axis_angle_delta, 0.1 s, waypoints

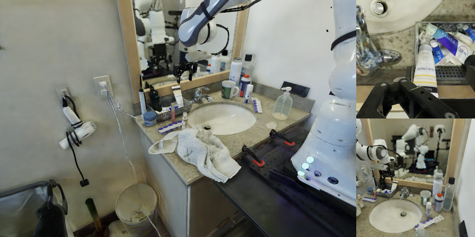R 661 83 189, 13 0 -99, 0 100 0, 75. Camera -99 616 512, 72 -46 -52, -55 -84 -1

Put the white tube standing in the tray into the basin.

position: 2.2 -0.3 -3.0; rotation: -0.07 -0.97 -0.24 10.4; gripper: 7.4
